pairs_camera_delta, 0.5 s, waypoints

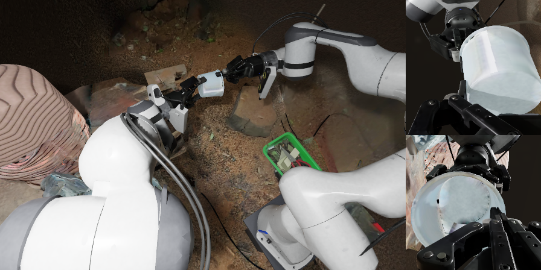R 59 -220 753, -95 27 -16, 2 -44 -90, 3. L 5 -184 781, 79 -50 36, -13 44 89, 87. Camera 1186, 0 -44 -90

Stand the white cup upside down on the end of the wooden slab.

R: position x=+0 y=+0 z=+0 grip=-3 | L: position x=-5 y=-3 z=+2 rotation rx=-1.4 ry=-0.3 rz=-1.1
